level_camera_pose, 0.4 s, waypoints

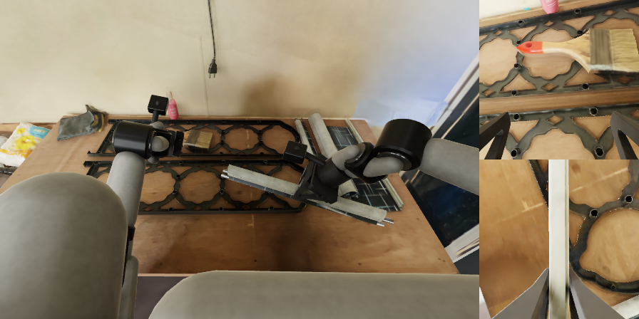R 144 463 333, -46 87 15, 36 3 93, 16. L -223 449 502, -12 67 74, 98 21 -3, 89. Base. Camera 579, 0 72 69, 100 0 0
R536616333454587515536503593016 L444612376488567574598521497089 B500500500

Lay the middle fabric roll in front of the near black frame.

R532615326451587509518500598011 L444612376488566574598521497089
